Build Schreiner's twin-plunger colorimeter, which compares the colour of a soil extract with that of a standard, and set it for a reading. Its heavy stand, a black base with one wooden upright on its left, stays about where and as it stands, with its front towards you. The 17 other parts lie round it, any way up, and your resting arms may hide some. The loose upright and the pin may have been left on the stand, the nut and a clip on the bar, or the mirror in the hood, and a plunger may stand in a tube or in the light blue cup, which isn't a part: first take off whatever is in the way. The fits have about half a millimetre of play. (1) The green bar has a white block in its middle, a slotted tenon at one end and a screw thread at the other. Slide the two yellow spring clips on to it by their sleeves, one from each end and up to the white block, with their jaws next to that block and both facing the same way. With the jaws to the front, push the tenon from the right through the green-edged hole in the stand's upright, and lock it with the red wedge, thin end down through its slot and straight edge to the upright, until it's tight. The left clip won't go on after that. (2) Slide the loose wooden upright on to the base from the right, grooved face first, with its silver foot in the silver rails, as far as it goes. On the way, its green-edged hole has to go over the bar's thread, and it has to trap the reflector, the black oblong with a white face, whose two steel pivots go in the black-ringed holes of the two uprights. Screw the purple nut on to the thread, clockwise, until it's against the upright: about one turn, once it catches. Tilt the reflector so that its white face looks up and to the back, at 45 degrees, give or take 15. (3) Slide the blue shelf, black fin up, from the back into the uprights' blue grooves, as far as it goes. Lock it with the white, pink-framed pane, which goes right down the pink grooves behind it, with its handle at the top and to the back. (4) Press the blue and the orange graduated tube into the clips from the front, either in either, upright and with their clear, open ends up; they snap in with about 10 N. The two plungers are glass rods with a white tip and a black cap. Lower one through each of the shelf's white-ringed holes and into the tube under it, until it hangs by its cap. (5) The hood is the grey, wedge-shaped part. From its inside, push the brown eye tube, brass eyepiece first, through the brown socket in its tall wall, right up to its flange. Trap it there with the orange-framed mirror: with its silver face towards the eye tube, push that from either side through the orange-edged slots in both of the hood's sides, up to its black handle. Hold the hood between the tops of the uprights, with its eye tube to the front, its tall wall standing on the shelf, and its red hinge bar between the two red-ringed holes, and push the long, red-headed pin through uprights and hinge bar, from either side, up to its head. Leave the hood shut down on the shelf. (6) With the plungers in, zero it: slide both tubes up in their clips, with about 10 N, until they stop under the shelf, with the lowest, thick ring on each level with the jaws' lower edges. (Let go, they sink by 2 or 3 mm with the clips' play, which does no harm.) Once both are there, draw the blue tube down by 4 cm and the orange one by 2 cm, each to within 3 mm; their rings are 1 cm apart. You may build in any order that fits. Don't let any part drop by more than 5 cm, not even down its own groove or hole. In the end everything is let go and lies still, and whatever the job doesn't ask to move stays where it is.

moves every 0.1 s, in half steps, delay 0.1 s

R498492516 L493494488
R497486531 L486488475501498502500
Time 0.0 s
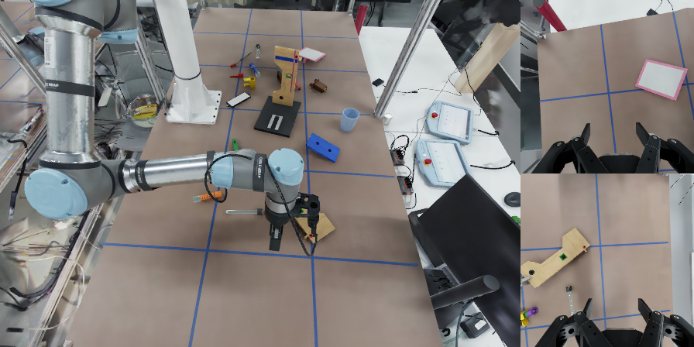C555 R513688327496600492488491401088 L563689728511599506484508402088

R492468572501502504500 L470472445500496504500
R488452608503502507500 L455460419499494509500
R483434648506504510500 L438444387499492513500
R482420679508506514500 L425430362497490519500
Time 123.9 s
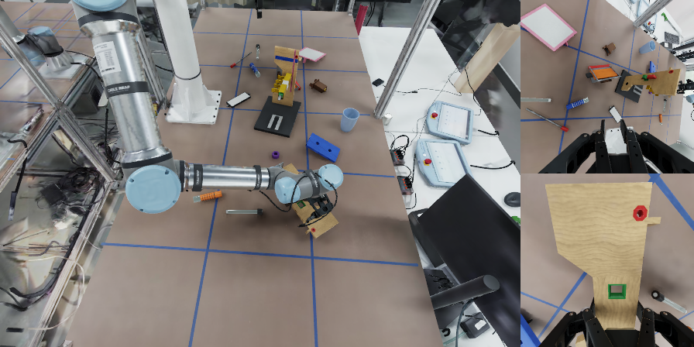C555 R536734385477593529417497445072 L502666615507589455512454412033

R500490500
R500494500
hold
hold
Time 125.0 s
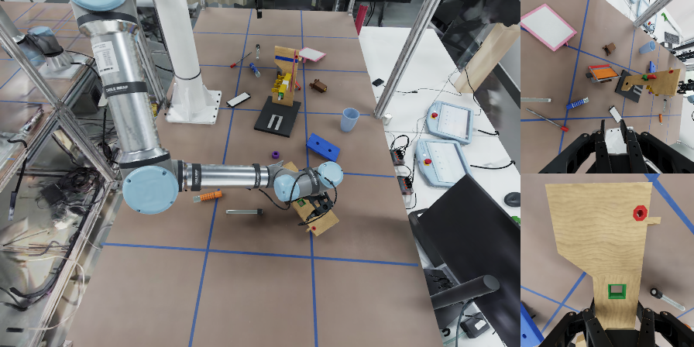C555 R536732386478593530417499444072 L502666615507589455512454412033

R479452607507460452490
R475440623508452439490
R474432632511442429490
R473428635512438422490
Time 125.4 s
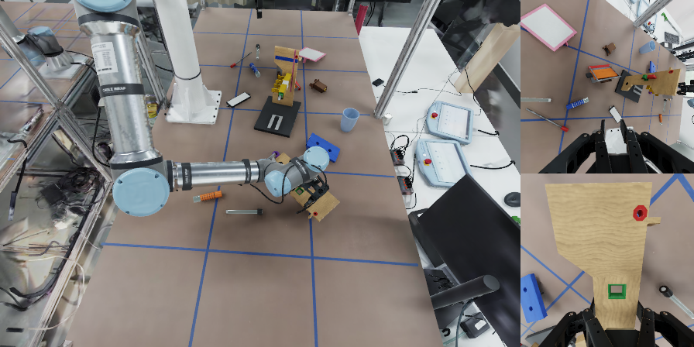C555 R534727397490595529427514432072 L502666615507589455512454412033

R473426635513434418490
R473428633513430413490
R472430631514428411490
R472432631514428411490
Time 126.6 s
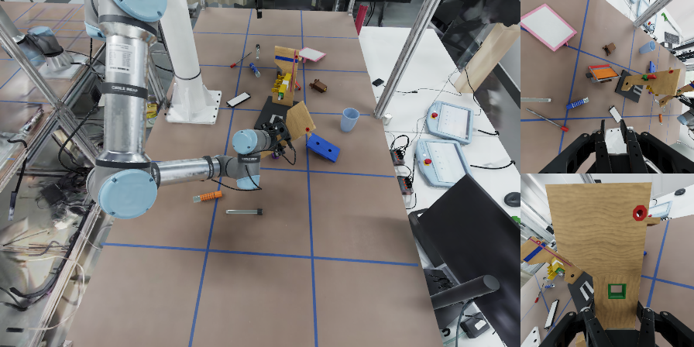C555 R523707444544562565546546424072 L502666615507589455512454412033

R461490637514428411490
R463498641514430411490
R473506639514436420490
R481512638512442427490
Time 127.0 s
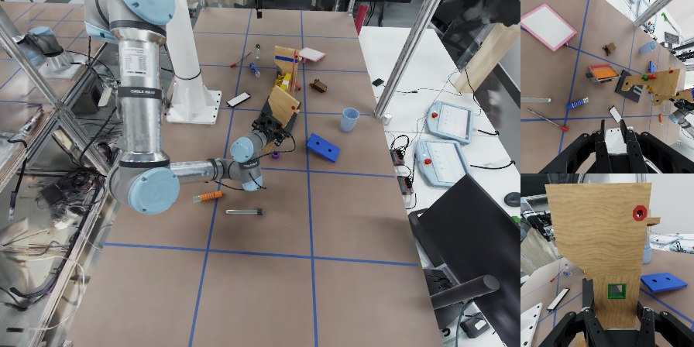C555 R519705460541542581580526446072 L502666615507589455512454412033

R493516625510456443490
R503520613507466457490
R509520593504478473490
R513518577502486484490
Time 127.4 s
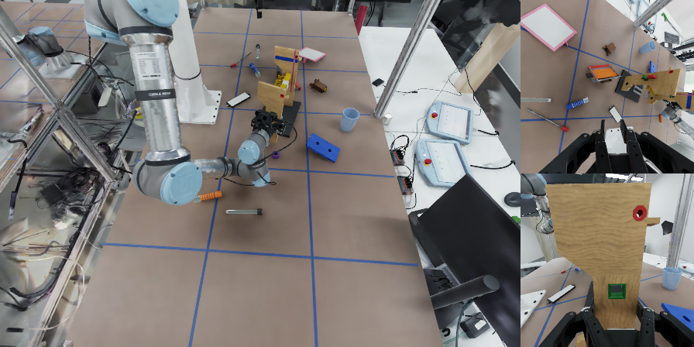C555 R518707475533528590593505465072 L502666615507589455512454412033

R510514554503492490490
R507510534
R504506520
R500504511
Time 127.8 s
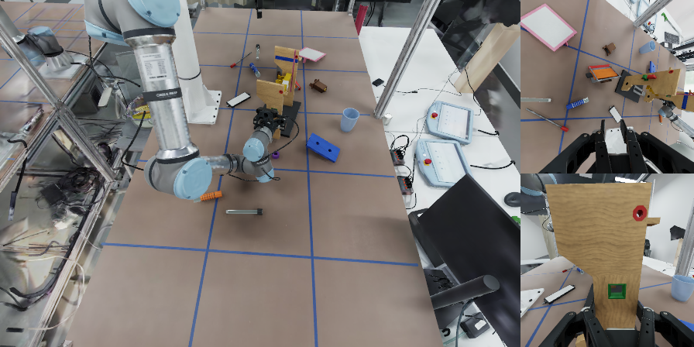C555 R519709482530526592595500469072 L502666615507589455512454412033

R500502506
R500502504
hold
hold
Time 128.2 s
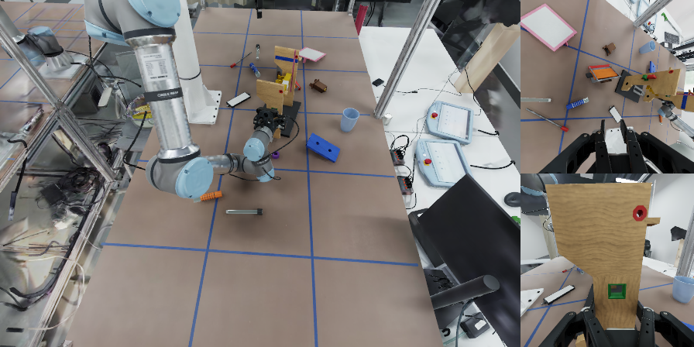C555 R520709483530525592595499469072 L502666615507589455512454412033

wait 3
R500500500
R501500502
R501500504
R502502506499502503490
R501502508
R501502508
R501500508
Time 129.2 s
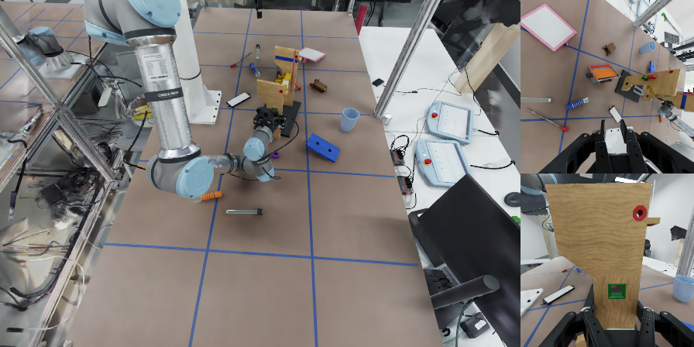C555 R520710484530526592595500469072 L502666615507589455512454412033

R501500508
R503500507
R504500509
R504500509
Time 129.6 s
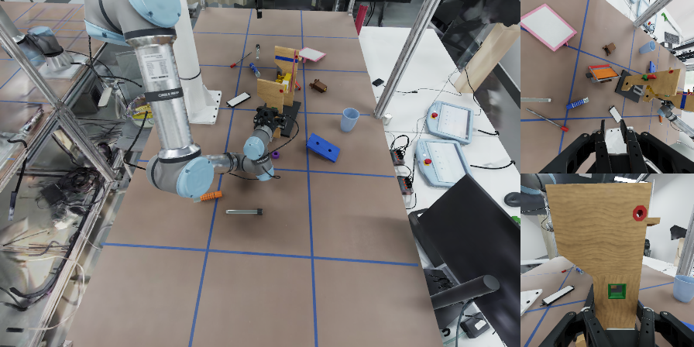C555 R520710485530526592595500469072 L502666615507589455512454412033

R504500509
R503502507
R503502507
R503502507
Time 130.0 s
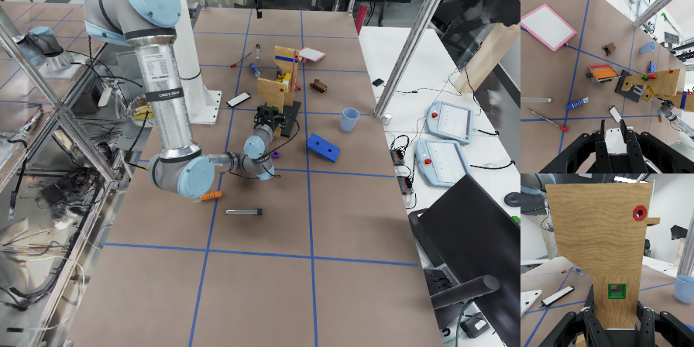C555 R520709486530526592595500469072 L502666615507589455512454412033

R503502507
R501500508
R501500508
R501500508
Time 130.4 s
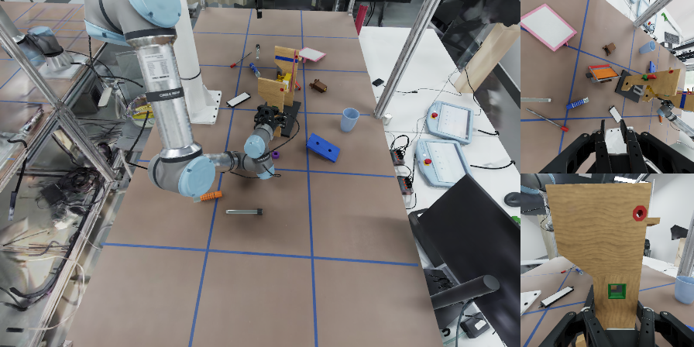C555 R521709486530526592595500468072 L502666615507589455512454412033

R502500510
R502500510
R502500510
R501500508
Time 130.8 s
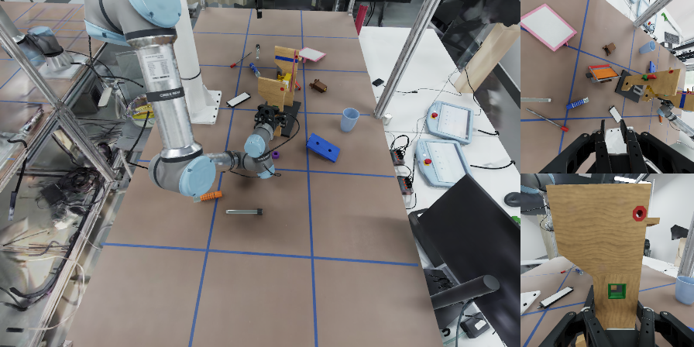C555 R521709487530526592595500468072 L502666615507589455512454412033

R501500508
R501502508
R502502510
R504502509
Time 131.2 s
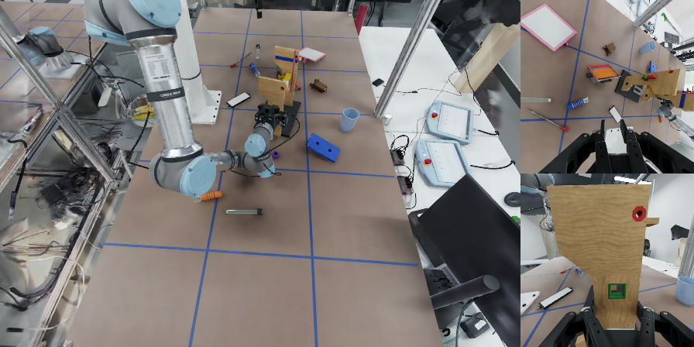C555 R521709488530526592595500468072 L502666615507589455512454412033

R504502509
R504502509
R503502507
R502502506
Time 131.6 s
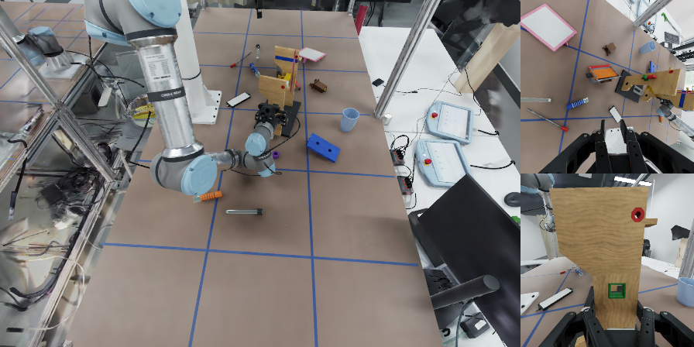C555 R521709489530526592595500469072 L502666615507589455512454412033

R501504504
R501504502
hold
R500504500
R500500500
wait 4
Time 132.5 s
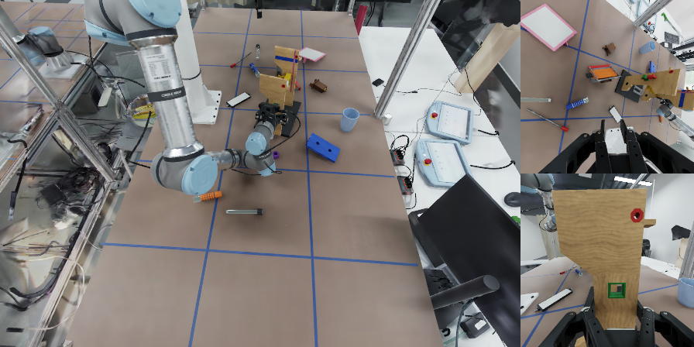C555 R522709490530526592595500468072 L502666615507589455512454412033

hold
R500500500500500500517
R500500500500500500517
R500500500500500500517
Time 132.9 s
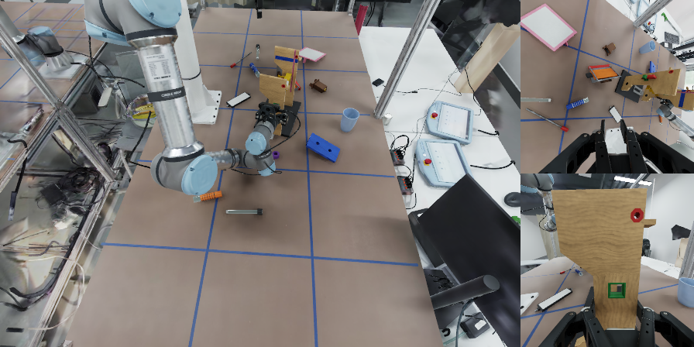C555 R522709490530526592595500468072 L502666615507589455512454412033

R500500500500500500517
R500500500502500499514
hold
hold
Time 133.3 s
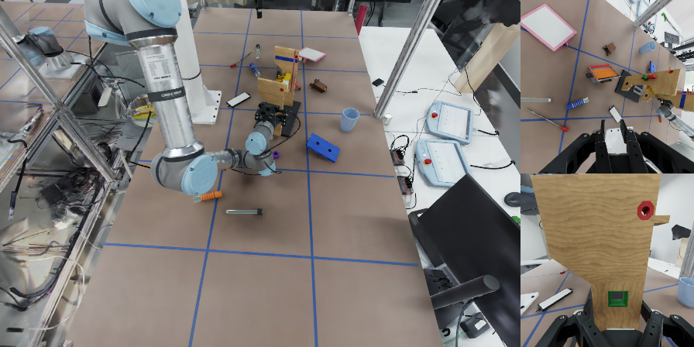C555 R522709490530526592595500469088 L502666615507589455512454412033

hold
hold
hold
hold
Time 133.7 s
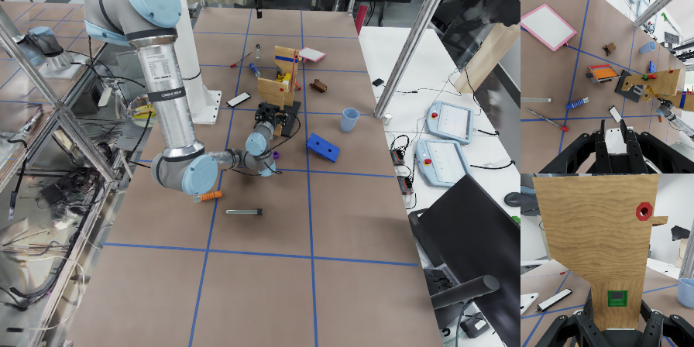C555 R522709490530525592595500468088 L502666615507589455512454412033

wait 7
R496496484
R490490469
R482482443
R476474421498500501500
R466456397
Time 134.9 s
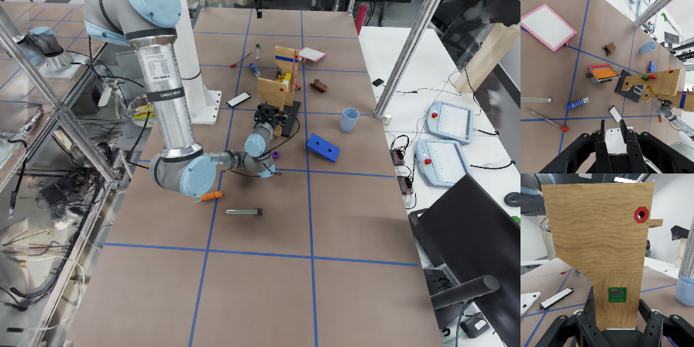C555 R521708487530525592595500469088 L502666615507589455512454412033

R460442380
R452418383
R448398389
R446372418
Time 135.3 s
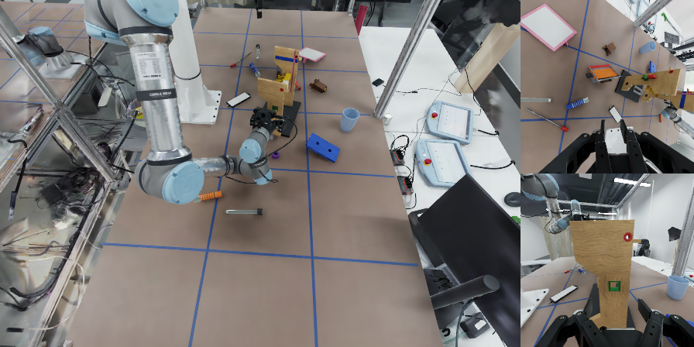C555 R516702474530526592595501469088 L502666615507589455512454412033

R447352441
R448336482
R448324514
R451330551493502503500
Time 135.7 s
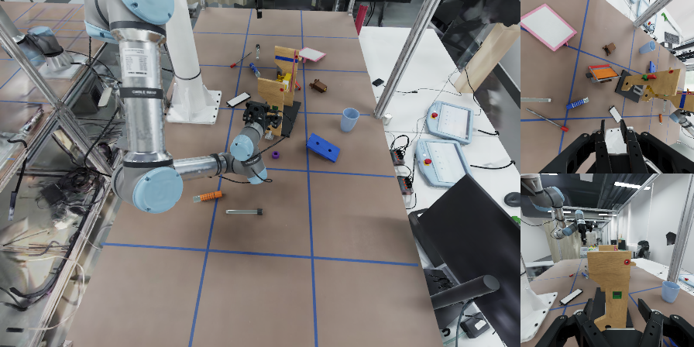C555 R510686467530526592595501469088 L502666615507589455512454412033

R453340578486504508500
R457364605472508517500
R458384624462512523500
R460414638454516531500
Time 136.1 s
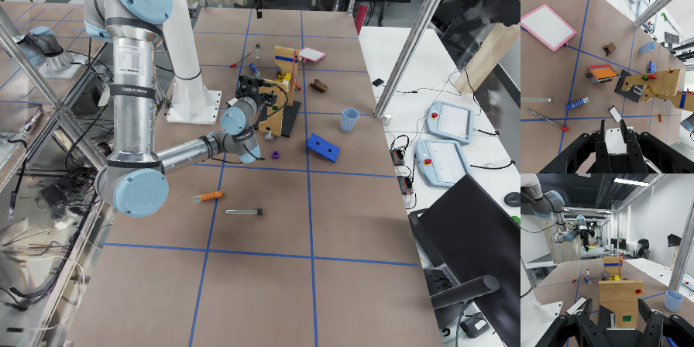C555 R504667475531532590594502467088 L502666615507589455512454412033

R461436646447518536500
R464462649444518537500
R464482649440518539500
R466506649438518539500
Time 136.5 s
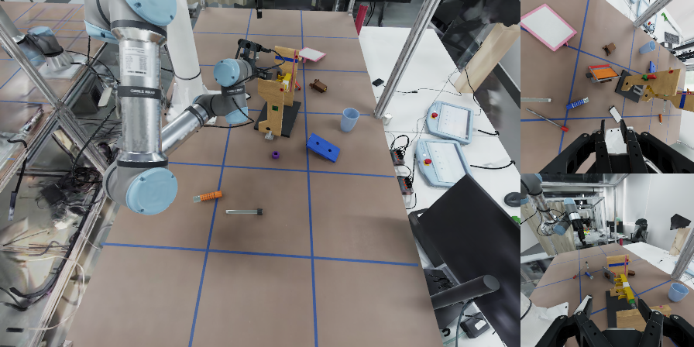C555 R500658493530554578591507460088 L502666615507589455512454412033

R467522651436518540500
R465540653435520543500
R465554658435520543500
R464570660433520543500
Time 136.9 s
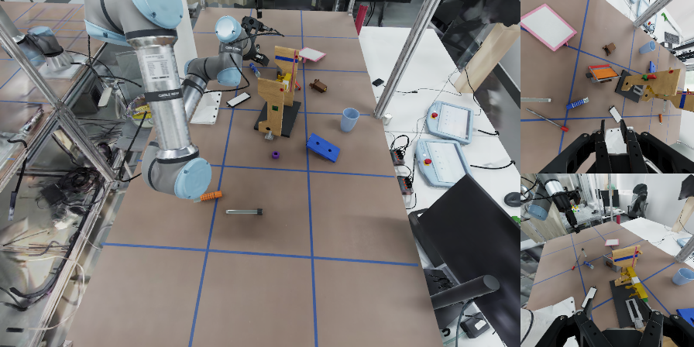C555 R497661511525576560586511451088 L502666615507589455512454412033

R465582662433520543500
R465598658434520541500
R466608655436520540500
R466620649440518539500
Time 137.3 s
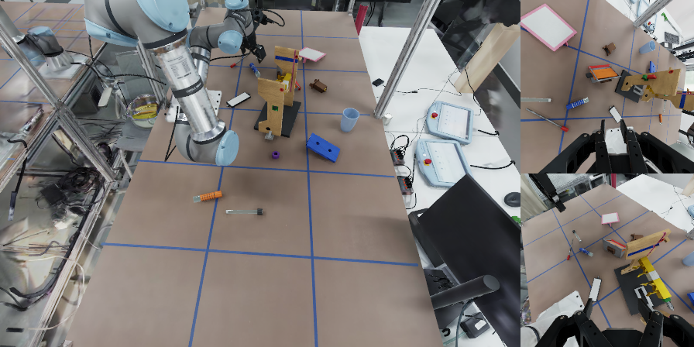C555 R493671530513593535580511441088 L502666615507589455512454412033

R466632644442518538500
R467644635445516536500
R466656627447516534500
R464666611450516532500
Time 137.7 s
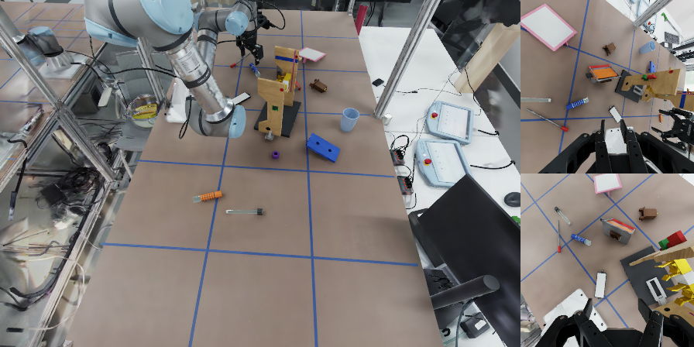C555 R490687548500599511573508433088 L502666615507589455512454412033

R464674596453514529500
R463676570461512526500
R463676549466510522500
R465664526474508517500
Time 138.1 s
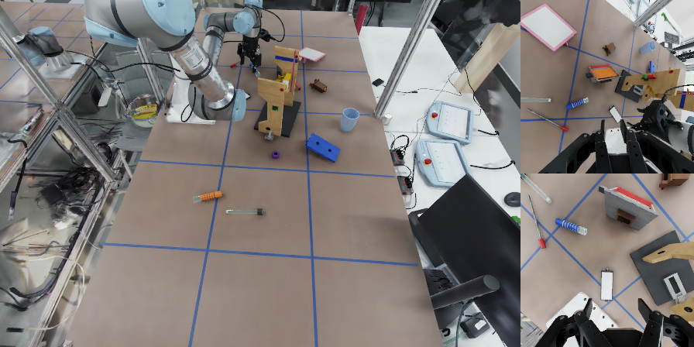C555 R486707559487599491569503427088 L502666615507589455512454412033

R467652509481506512500
R474624499488504509500
R478598494493502505500
R487566494
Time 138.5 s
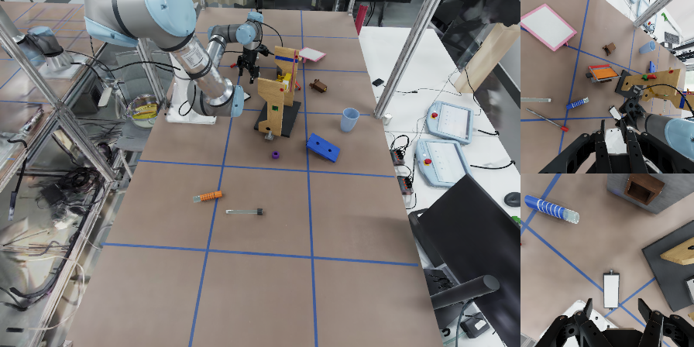C555 R482725562481597483566500425088 L502666615507589455512454412033

R491544493
R496524495
R499514496
R499508498
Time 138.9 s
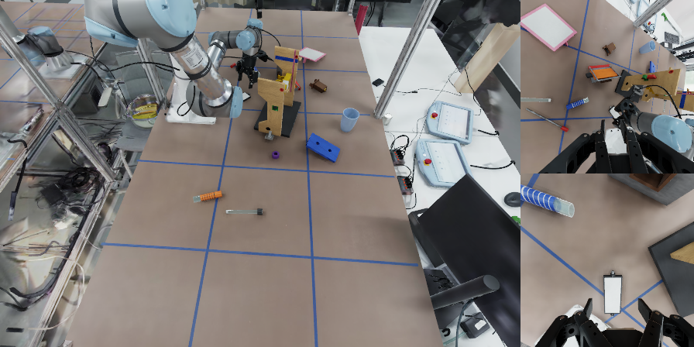C555 R481731561480596482566500425088 L502666615507589455512454412033

R499506498
R499504498
hold
hold
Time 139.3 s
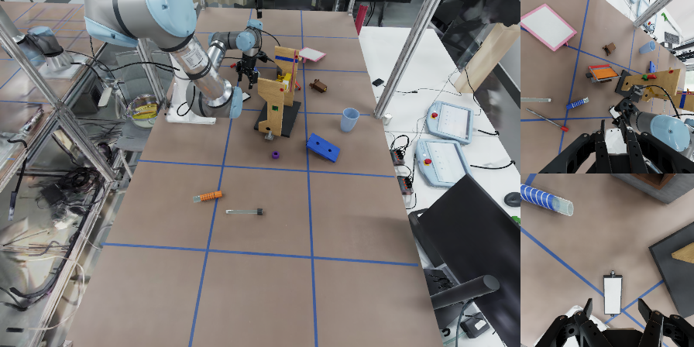C555 R480732561480596482566500425088 L502666615507589455512454412033

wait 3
R497512499500500500493
R494526496500500500493
R490554491500500500493
R487576488
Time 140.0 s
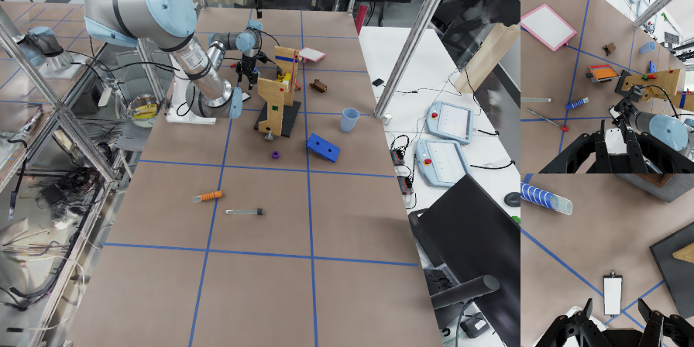C555 R480733560480596482566500425085 L502666615507589455512454412033

R484582487
R484582487
R487570488
R487560490
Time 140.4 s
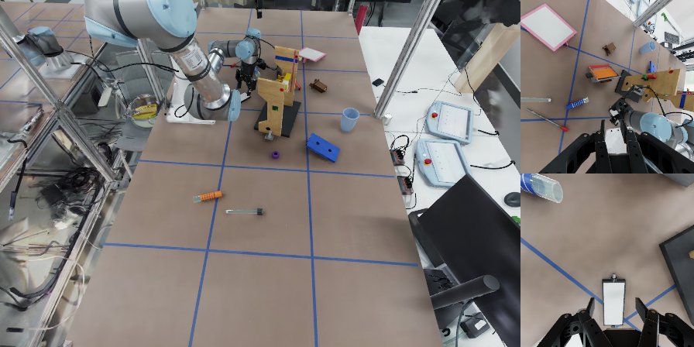C555 R478743559480596482566500425081 L502666615507589455512454412033

R491542493
R494526496
R497514497
R499506498
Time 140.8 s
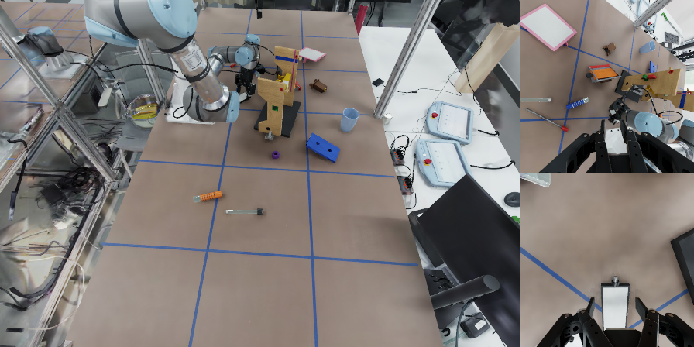C555 R477748558480596482566500425081 L502666615507589455512454412033

hold
hold
hold
hold
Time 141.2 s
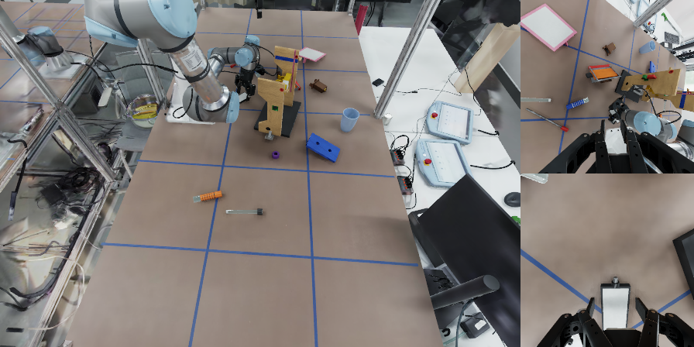C555 R477749558480596482566500425081 L502666615507589455512454412033

R500498500502502499460
R500498500502502499460
R500498500502502499460
hold
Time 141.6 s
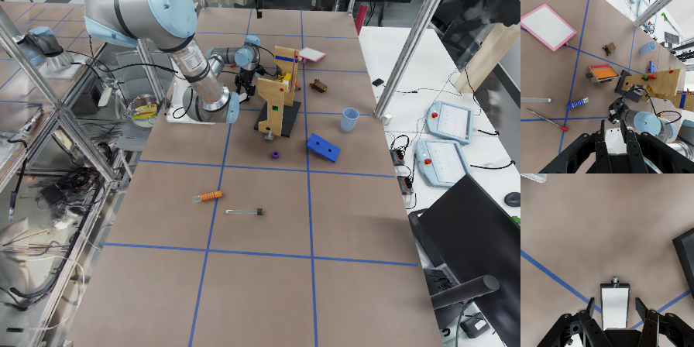C555 R477749558480596482566500425074 L502666615507589455512454412033

R501498502500500500460
R501498502500500500460
R501500502500500500460
R501500502500500500460
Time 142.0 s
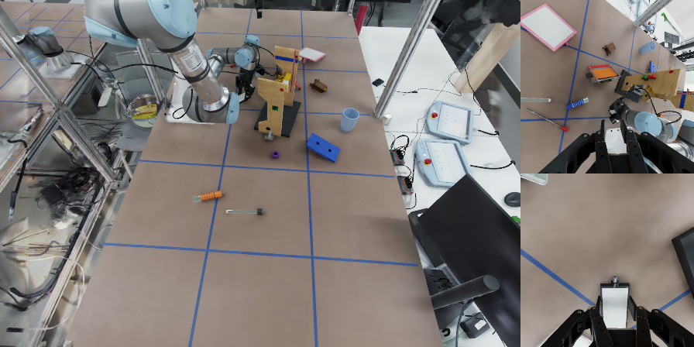C555 R477749558480597483566500424054 L502666615507589455512454412033

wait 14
R499490498
R499482498
R499460498
R499444498
R501432497
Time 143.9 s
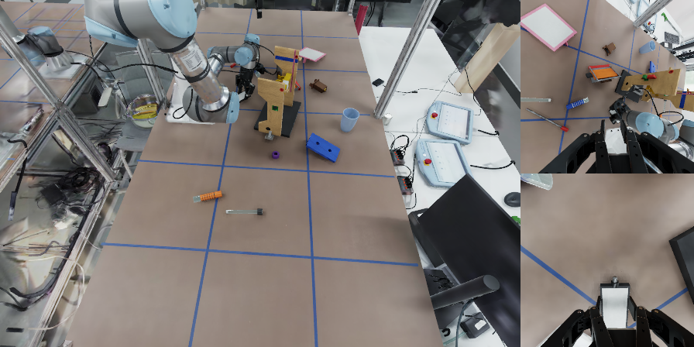C555 R477747558481597483566500424054 L502666615507589455512454412033

R499424498
R499430498
R500436500
R501454502
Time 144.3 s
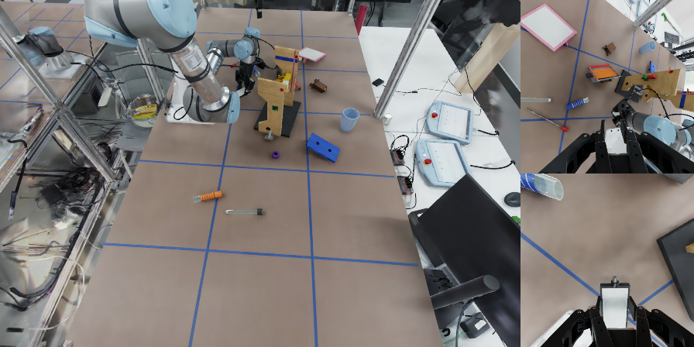C555 R477739558480597483565500424054 L502666615507589455512454412033

R501470502
R501482502
R499490503
R498494501
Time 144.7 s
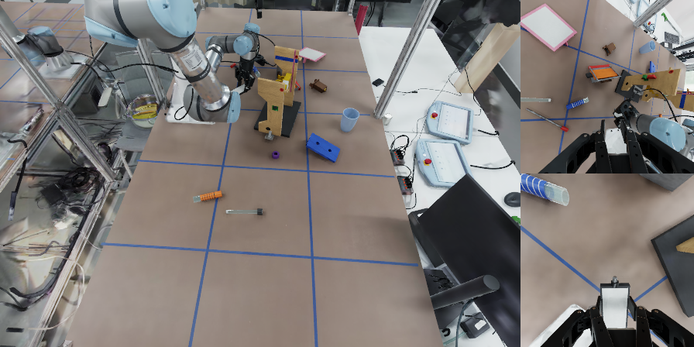C555 R477734558480597483565500424054 L502666615507589455512454412033

hold
hold
hold
hold
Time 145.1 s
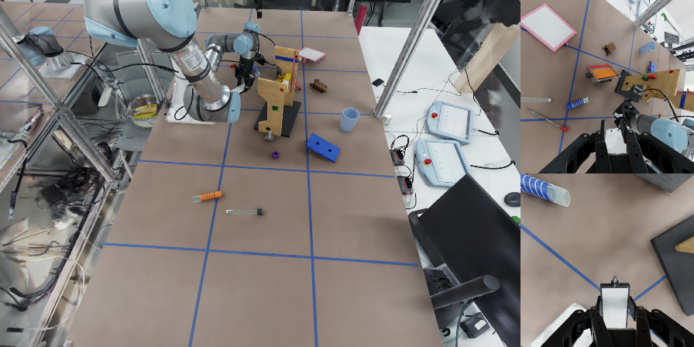C555 R477734558480597483566500424054 L502666615507589455512454412033

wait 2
R509492507502502499490 L499508496497504497495
R518480512504504499490 L497518493493506494495
R539454528510510494490 L497532486482518488495
R559430541517518489490 L495544481471528481490
R576404556529530480490 L493554477457542472500
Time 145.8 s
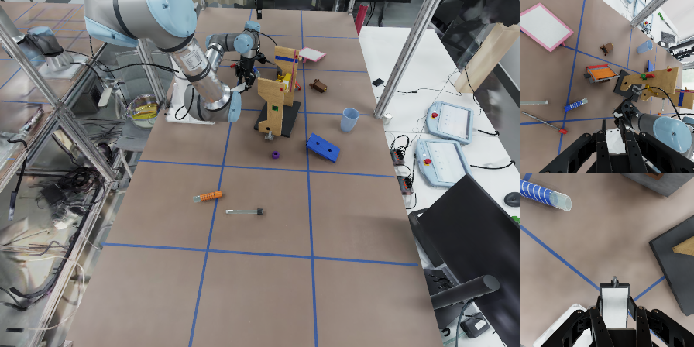C555 R479732559481597485564500423054 L502667614507587452508451413028

R588388566539540474490 L491560476445552464500
R597380572548548468490 L489564478438560456500
R600378570553554466490 L486566482432564453504
R602376569557558465490 L486564480435562455505
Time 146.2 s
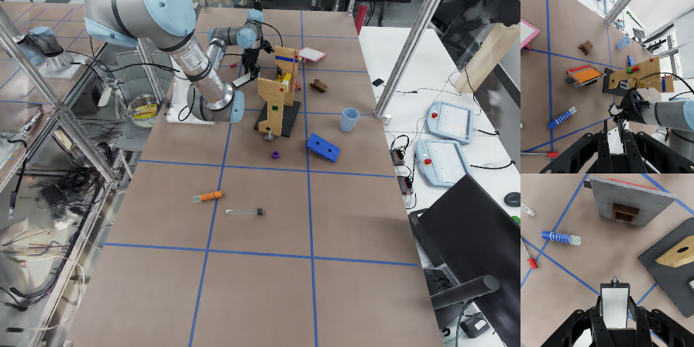C555 R489719567490599501553507415054 L502674611507574433484435426023

R602374569559560464490 L484562476439558459505
R600374568555558466490 L487558460453544469505
R599376566552554467490 L489556444467532476500
R590386559543544472490 L492548441479520485500
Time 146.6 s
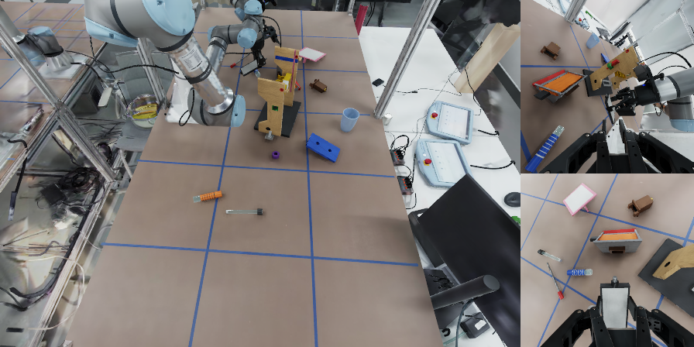C555 R500704576508597525533521408054 L500682608500555416457425451028

R581396554534536478490 L495540442488512492500
R566416543524526484490 L496528457494506496500
R553430537517518489490 L497518471
R537452524510512494490 L498510484
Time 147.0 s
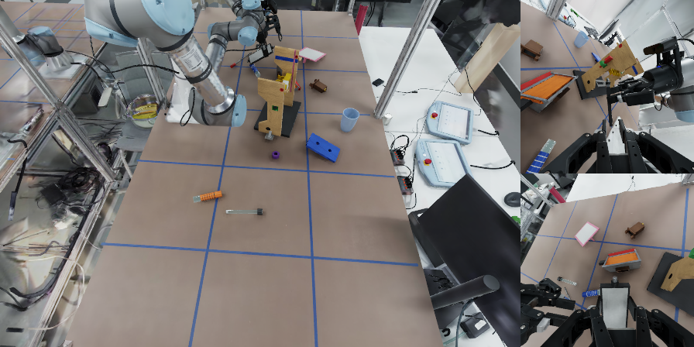C555 R510692583522590537521533408054 L499687601497549413450424459028

R525470514507506495490 L499506492
R516486507 L500504496
R510492503
R507498502
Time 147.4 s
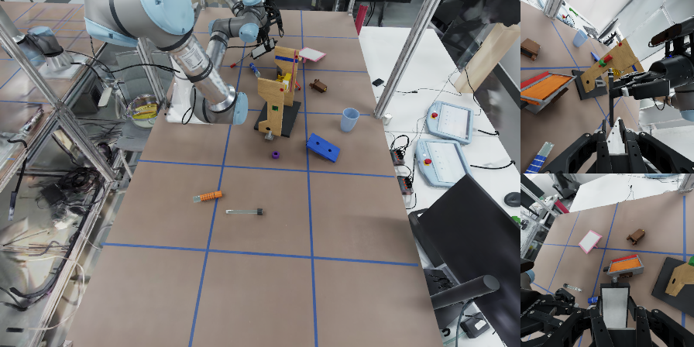C555 R513688585525588539519535408054 L499688600497549413450424459028

R504498500
hold
hold
hold
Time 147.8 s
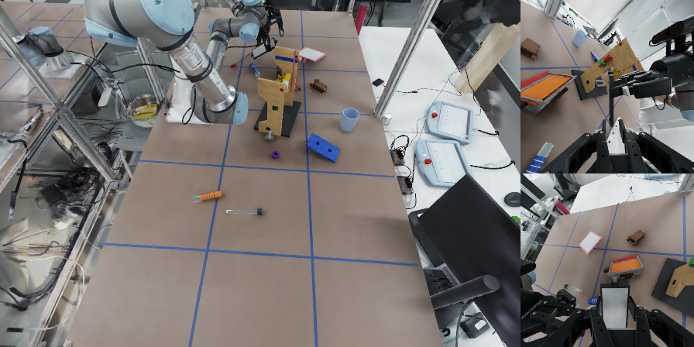C555 R514687585525588540519536409054 L499688600497549413450424459028

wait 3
L500506489
L499512477
L498524456500498500500
L497534439
L496536435
